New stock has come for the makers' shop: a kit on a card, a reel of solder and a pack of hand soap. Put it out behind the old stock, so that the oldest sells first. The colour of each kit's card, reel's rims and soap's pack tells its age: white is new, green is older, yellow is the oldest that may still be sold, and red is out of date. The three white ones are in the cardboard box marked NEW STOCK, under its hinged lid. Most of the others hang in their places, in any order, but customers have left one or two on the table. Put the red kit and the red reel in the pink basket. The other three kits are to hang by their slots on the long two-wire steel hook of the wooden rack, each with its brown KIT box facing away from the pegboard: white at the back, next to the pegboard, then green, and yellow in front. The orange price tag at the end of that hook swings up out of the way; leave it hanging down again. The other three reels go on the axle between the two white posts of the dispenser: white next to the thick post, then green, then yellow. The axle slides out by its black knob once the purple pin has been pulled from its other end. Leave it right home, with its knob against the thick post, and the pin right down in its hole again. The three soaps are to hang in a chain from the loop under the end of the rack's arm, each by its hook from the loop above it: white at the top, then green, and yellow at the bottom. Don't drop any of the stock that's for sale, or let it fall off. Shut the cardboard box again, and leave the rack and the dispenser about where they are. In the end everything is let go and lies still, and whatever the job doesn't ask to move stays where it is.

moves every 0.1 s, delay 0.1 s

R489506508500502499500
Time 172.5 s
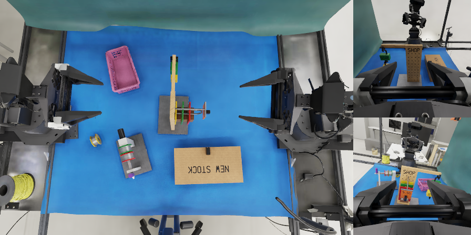C579 R536616279400502503503480598066 L453618283600507499499499400065

R478512516500505498500
R476512519500506498500
R477511524500507499500
R477509528500507500500
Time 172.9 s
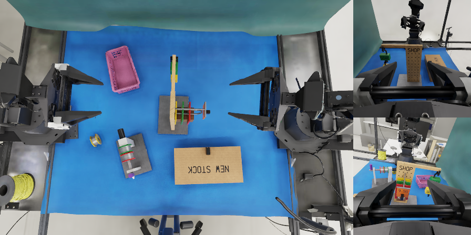C579 R530622284401506508506479598066 L453618283600507499499499400065

R478508530499507501500
R480509531499507501500
R480511531499506500500
R482511531498506500500
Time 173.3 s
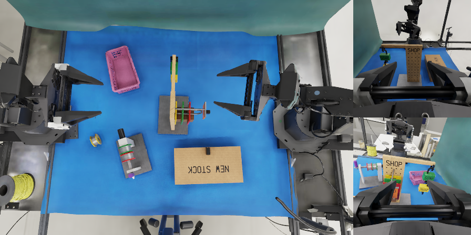C579 R523630294402510515513480597066 L453618283600507499499499400065

R480512530497505501500
R478514529495503501500
R479511525496502502500
R477513524495500502500
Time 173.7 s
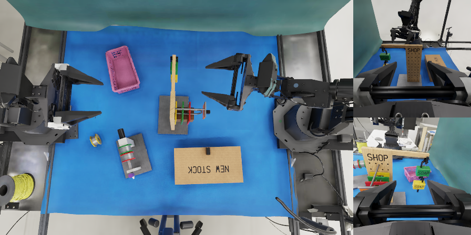C579 R516637303403513519517485597066 L453618283600507499499499400065

R473514521495498503500
R477511518495499503500
R480515517496497503500
R481518515496495503500
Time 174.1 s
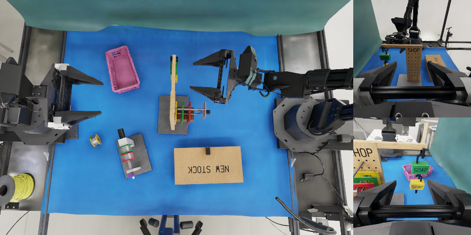C579 R509645307402514514513492599066 L453618283600507499499499400065

R483519516496496503500
R490516512497496503500
R495512508497496503500
R497508507498497503500
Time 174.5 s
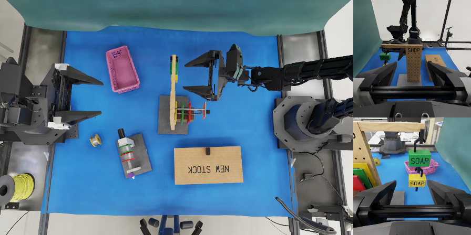C579 R505655310401515507507498600066 L453618283600507499499499400065

R498505507499498502500
R498503506
R499500506500499502500
R498499506500499502500
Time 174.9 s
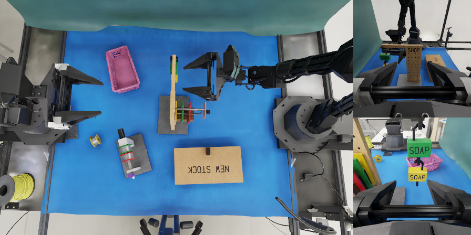C579 R505659311401515504504499600066 L453618283600507499499499400065

R499499507499499502500
R499499507
R498497507
R498494506
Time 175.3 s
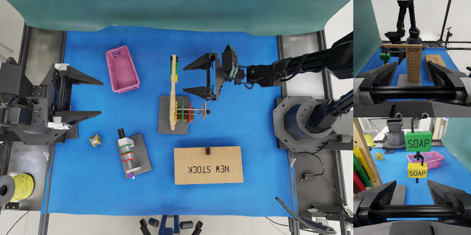C579 R505662311401516502502501600066 L453618283600507499499499400065

R499493505
R499491505
R499491505
R499491505
R499491505
R499491505
R499492505
R499491505
R499491505
R499491505
R499491506
R499492505
R499491505
R499491506
R499491506
R499491505
R499491506
R499491506
R499491506
R499491506
R499491506
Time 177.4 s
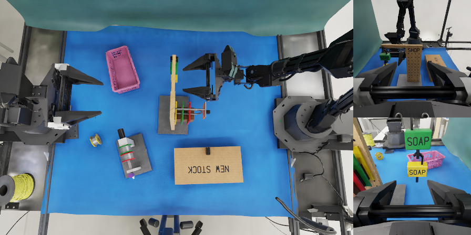C579 R504662311401516502502501600066 L453618283600507499499499400065

R500493504
R500493502
R499493502
R499490503
R499486504
R499487503
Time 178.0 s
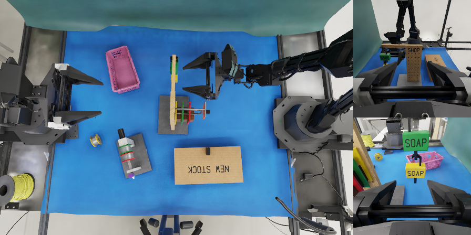C579 R504661312401515502502501600066 L453618283600507499499499400065

R499489503
R499495501
R499497500
R500499500
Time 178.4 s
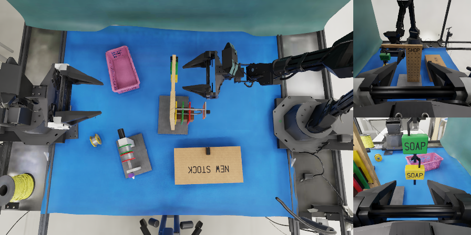C579 R504660313401515502503501600066 L453618283600507499499499400065

hold
hold
hold
hold
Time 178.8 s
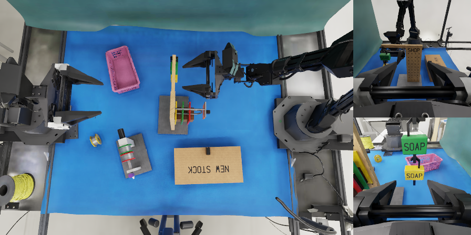C579 R504660313401514503503501600066 L453618283600507499499499400065

hold
hold
R493498502500500501500
R486497504499500503500
R485497503
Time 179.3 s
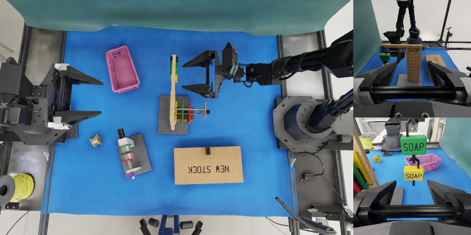C579 R503660314401513503503501600066 L453618283600507499499499400065

R485498502
R485499501
R486499501
R488499500
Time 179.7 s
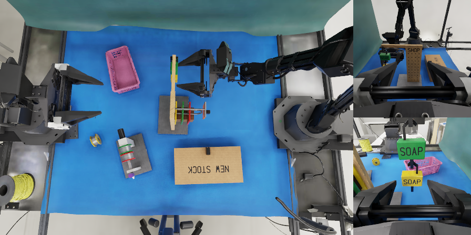C579 R499660314401511503503501600066 L453618283600507499499499400065

R489499501
R489500501
R488500500
R491499501
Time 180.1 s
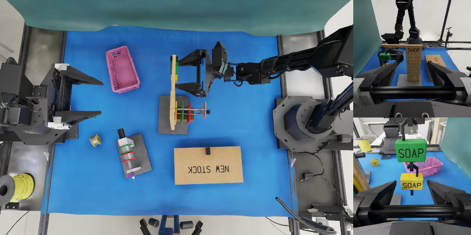C579 R496661314401511503503501600066 L453618283600507499499499400065

R494499500
R496498501
R497499500
R498499500
